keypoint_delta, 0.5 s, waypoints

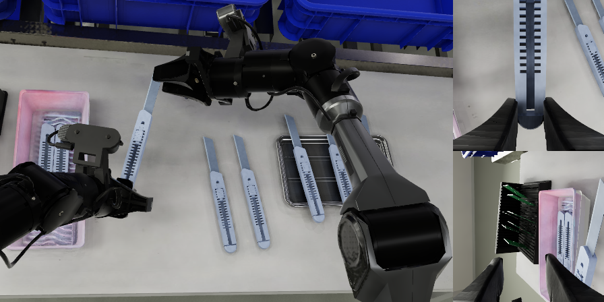R 26 639 436, -88 45 17, 47 88 11, 31. L -26 754 297, 37 85 38, 93 -30 -23, 21. Camera 875, 16 88 45, 98 -18 0

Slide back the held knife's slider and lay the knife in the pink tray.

R495512496503510498501501499 L458484518519478507562470503
